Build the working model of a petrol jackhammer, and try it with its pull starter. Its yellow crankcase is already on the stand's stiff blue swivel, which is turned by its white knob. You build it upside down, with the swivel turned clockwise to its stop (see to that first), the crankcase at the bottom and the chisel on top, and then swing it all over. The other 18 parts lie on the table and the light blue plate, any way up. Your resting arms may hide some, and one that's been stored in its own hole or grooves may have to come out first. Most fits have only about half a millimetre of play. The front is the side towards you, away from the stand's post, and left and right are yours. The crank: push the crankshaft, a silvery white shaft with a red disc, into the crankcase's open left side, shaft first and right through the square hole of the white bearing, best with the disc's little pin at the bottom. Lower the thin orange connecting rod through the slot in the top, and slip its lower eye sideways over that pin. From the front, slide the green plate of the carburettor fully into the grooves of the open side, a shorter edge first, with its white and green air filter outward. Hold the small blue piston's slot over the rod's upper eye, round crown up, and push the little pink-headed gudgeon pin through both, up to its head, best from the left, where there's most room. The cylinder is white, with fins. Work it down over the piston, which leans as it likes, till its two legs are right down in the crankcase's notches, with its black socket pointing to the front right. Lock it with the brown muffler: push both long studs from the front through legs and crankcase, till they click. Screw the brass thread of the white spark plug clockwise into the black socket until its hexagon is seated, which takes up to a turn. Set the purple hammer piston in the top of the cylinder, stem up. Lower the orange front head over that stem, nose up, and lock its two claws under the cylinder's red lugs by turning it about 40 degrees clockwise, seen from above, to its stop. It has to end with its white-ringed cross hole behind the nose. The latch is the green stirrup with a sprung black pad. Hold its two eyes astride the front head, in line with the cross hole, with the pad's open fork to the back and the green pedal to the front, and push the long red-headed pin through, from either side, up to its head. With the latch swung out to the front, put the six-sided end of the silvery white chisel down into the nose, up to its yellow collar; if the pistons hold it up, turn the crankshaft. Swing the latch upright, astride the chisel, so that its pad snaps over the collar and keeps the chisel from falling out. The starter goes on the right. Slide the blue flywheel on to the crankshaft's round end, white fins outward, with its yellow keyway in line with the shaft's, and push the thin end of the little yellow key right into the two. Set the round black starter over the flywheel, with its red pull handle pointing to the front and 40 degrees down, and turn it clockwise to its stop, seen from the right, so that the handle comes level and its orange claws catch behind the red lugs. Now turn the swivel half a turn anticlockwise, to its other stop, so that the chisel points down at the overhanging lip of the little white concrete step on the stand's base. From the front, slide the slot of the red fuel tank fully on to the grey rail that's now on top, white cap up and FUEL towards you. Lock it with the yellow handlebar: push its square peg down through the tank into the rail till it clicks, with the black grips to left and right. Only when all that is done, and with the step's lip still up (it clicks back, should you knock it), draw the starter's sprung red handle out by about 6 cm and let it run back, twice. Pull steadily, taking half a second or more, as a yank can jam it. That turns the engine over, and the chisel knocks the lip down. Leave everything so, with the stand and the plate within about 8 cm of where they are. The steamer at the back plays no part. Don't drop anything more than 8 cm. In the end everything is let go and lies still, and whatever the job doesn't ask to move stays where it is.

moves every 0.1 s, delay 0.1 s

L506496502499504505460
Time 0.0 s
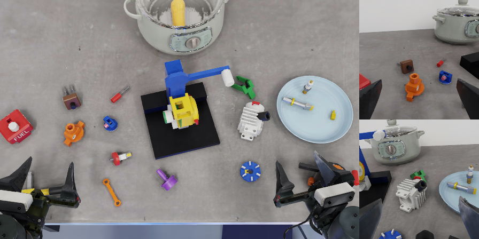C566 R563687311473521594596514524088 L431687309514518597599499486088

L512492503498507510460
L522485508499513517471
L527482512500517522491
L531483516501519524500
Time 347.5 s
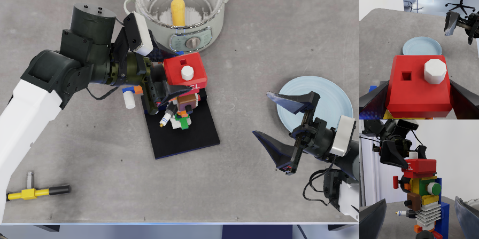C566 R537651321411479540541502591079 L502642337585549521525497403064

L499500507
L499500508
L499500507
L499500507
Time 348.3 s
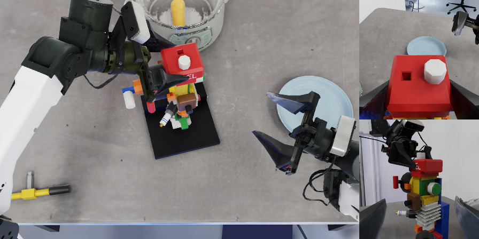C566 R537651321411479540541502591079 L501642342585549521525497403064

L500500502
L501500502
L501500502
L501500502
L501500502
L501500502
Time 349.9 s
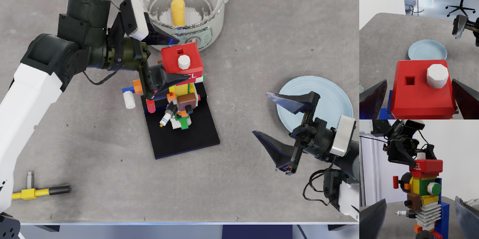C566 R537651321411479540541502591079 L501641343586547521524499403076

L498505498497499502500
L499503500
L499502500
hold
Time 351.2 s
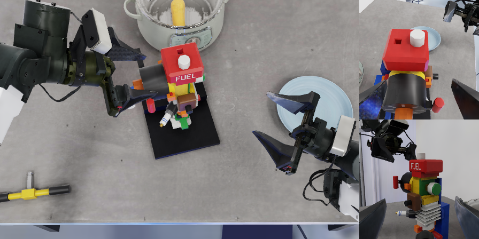C566 R537651321411479540541502591079 L486640332582554520528495404076

L482528467495497510464
L482534473493497513477
L482537478492496515495
L478546483490496522500
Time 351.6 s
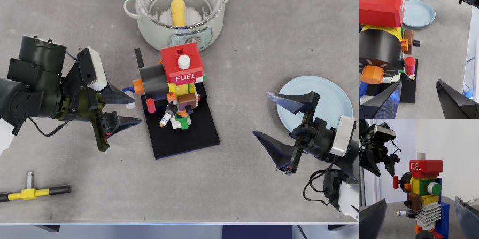C566 R537651321411479540541502591079 L479651320572567518532490406042

L474551485489495528500
L467554484488496533500
L462553482487497536500
L456545480488499539500
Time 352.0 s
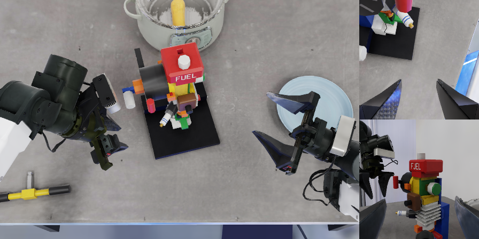C566 R537651321411479540541502591079 L469670314543590509541489409041

L453538478489502540500
L452532480490505540500
L452529482490506540500
L457531486492509540500
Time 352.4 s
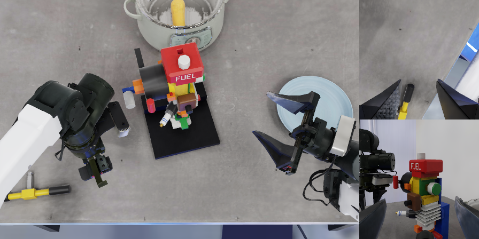C566 R537651321411479540541502591079 L454685307495600494542497409041

L460534488493512540500
L464539491496515538500
L465542494498516537500
L467538497500513526500
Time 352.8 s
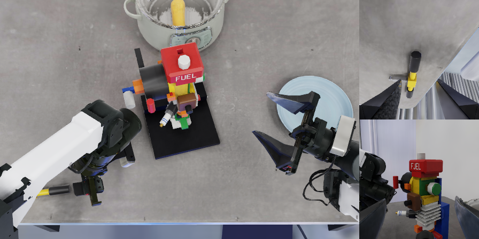C566 R537651321411479540541502591079 L440700302446584489526504403041

L468533499502509516500
L481517501502504507500
L492505502501502503500
L497498501
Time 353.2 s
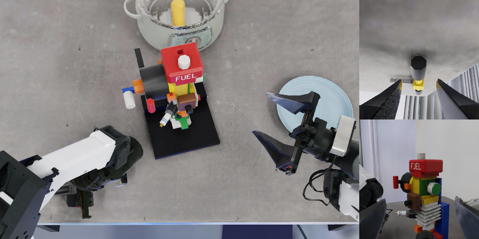C566 R537651321411479540541502591079 L431711301431572496516509402041

L498498499
L498498498
L498498498
L498498498
L498498499
L499499499
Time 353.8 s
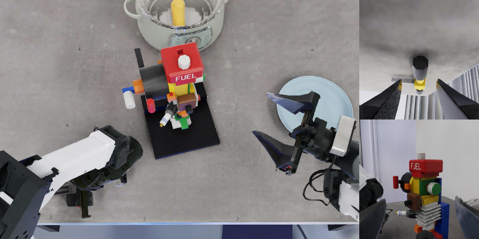C566 R537651321411479540541502591079 L431711301430572496515509402041

hold
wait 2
L493505499496500500500
L487509499494500499500
L486511500493500499500
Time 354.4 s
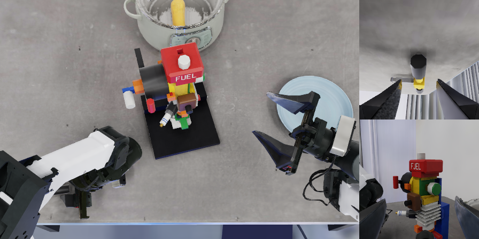C566 R537651321411479540541502591079 L429711300430571495514506401041

L492509501496501499500
L494508501
L494508501
L494508501
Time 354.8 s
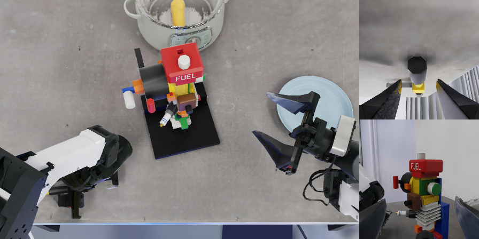C566 R537651321411479540541502591079 L425714300430571491514501401041

L495507501
L497506501
L496506501
L496507501
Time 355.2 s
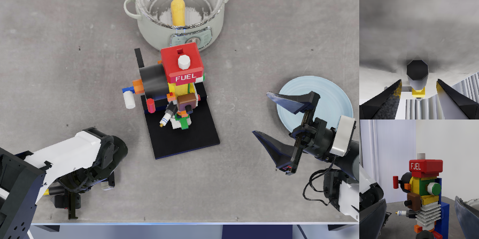C566 R537651321411479540541502591079 L423716300430571491514501401041

L497505501
L499503501
L500502501
L500502501499500500460
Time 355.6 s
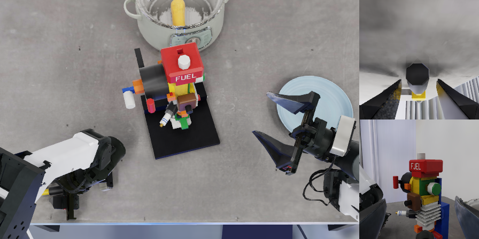C566 R537651321411479540541502591079 L422717299430571491514501401041

L500502501499500500460
L500501501500500500473
L500501500500500500482
L500501500500500500482
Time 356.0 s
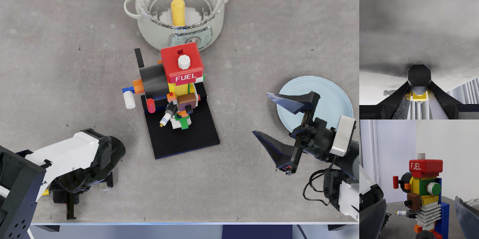C566 R537651321411479540541502591079 L422717300430571491514501401019

L500501500500500499482
hold
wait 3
L503485502503498499490
L505470504506497498490
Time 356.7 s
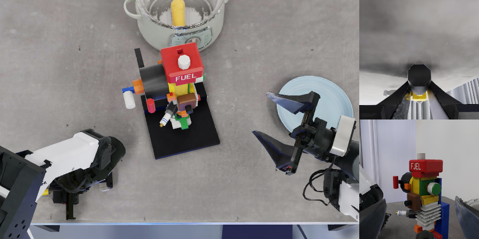C566 R537651321411479540541502591079 L422717300432572491514501401019

L511465510516491495490
L516469513524485491490
L522475517530481487490
L524476518531480486490
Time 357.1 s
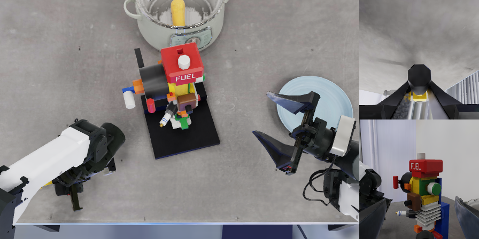C566 R537651321411479540541502591079 L428705306441581503531526408019

L525476519530479484490
L525474519530479482490
L525470518529478480490
L526468518528478478490
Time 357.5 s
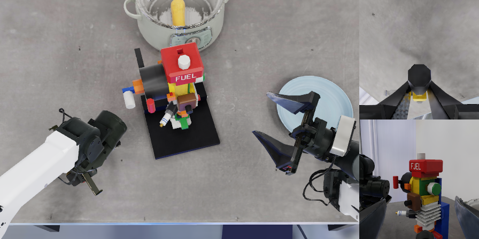C566 R537651321411479540541502591079 L438696312457588522559545433019

L526464516527478476490
L526462515526478475490
L525458513524479473490
L524456512523479471490
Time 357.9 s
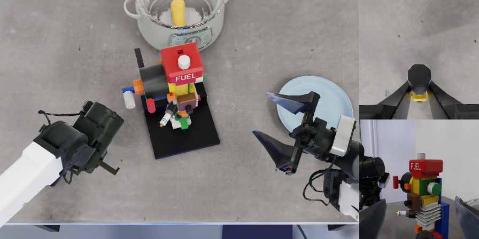C566 R537651321411479540541502591079 L446684317474588539583541462019

L523452509522479469490
L522450507521480468490
L520447504519481466490
L518445502517482464490
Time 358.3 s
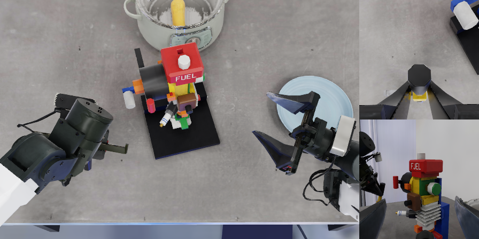C566 R537651321411479540541502591079 L455665319497580560600508494019

L516442498515484463490
L514441496514485462490
L511439492513486461490
L509438489511487460490
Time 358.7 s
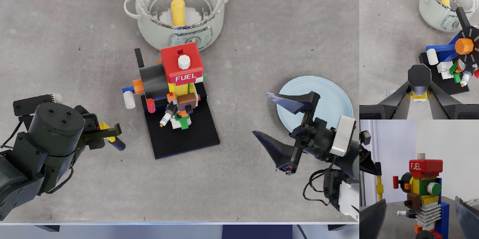C566 R537651321411479540541502591079 L459648317516567573595469508019

L506437487510489459490
L504437486508491458490
L513443499507493458490
L523448512506495458490
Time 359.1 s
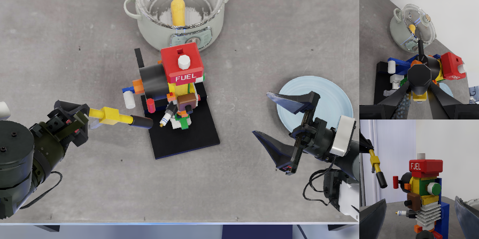C566 R537651321411479540541502591079 L462627312535545583567427512019

L534463530506497464490
L539474541505499469490
L536483545505500473490
L532484542506500475490
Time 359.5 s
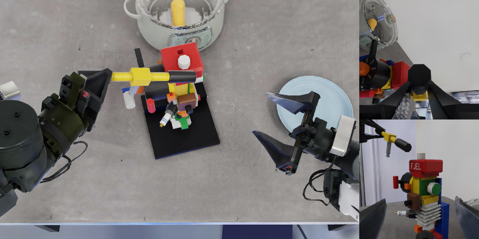C566 R537651321411479540541502591079 L477619325548523585530405509019

L527485538507500476490
L524487538508501477490
L518496529507502481490
L512501521506502484490
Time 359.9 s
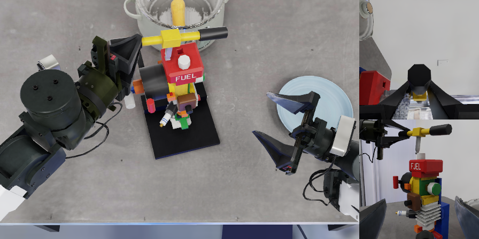C566 R537651321411479540541502591079 L486620340552507585506400504019

L505502510505501490490
L502501504504500494490
L499496500503499496490
L499493500503499497490
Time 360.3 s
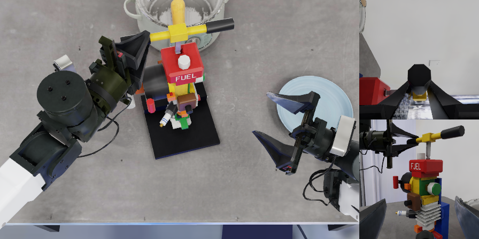C566 R537651321411479540541502591079 L487624343553501585499400502019

L499492500502499498490
L499492500
L499492500
L499492500
L499494500
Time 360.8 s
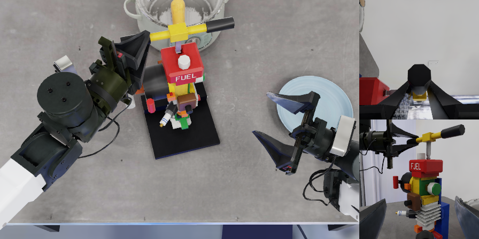C566 R537651321411479540541502591079 L487623343552500585499400501019

L499495500
L499497500
L499498500
hold
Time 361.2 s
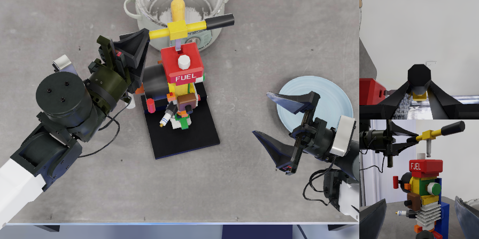C566 R537651321411479540541502591079 L487622343552499585498400500019

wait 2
L502502501
L504504502499499501490
L504504501
L502504501
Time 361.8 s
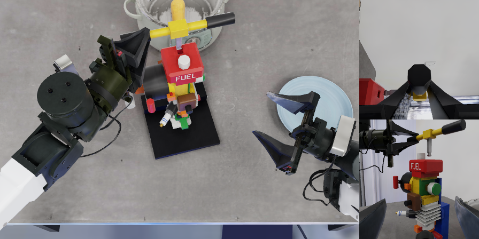C566 R537651321411479540541502591079 L487622343552499586498400500019

L501503501
L501503501
L501504501
L501504500
L501503500
L501502500
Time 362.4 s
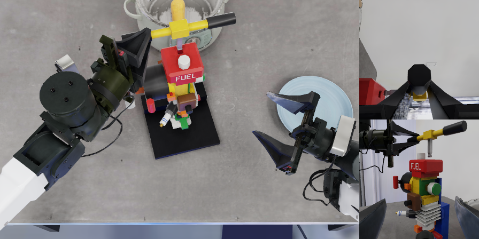C566 R537651321411479540541502591079 L488622343551500586498400501019

hold
hold
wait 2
L500501500501500501490
L500502500
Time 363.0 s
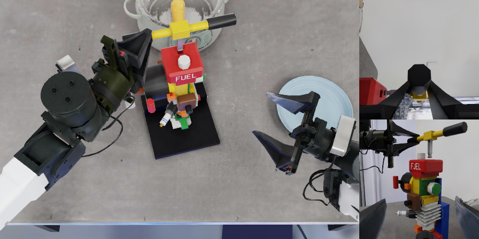C566 R537651321411479540541502591079 L488623343551500586499400501019

L500503500
L500502500
L500502500
L500502500
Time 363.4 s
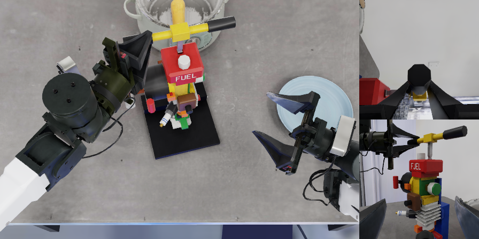C566 R537651321411479540541502591079 L488624343551501586500400501019

L500504500
L500507500
L499508500
L499511500
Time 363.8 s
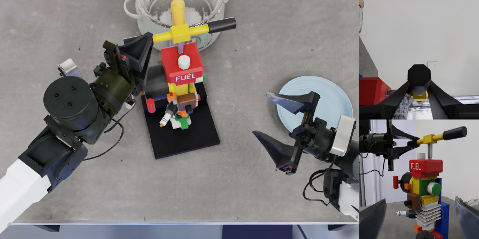C566 R537651321411479540541502591079 L488625343552499586499400499019

L500513501
L500515501
L500510501
L500505500
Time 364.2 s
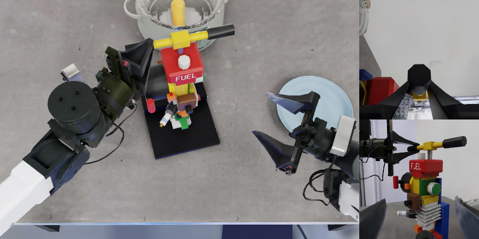C566 R537651321411479540541502591079 L488630343552501586500400501019

L499504501
L499505500
L500506500
L500506501
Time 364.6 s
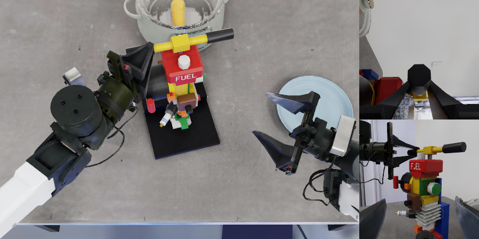C566 R537651321411479540541502591079 L488632343551501586500400501019

L500505501
L499506500
L500500500
L500500500
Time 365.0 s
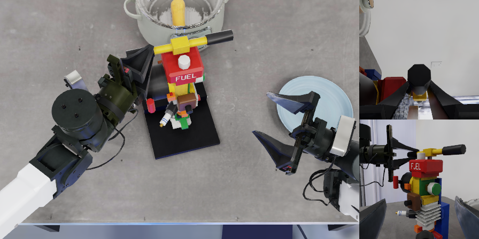C566 R537651321411479540541502591079 L488633343551499586499400500019

hold
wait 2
L500508500498500502490
L500515500497500503490
L500519501496500504490
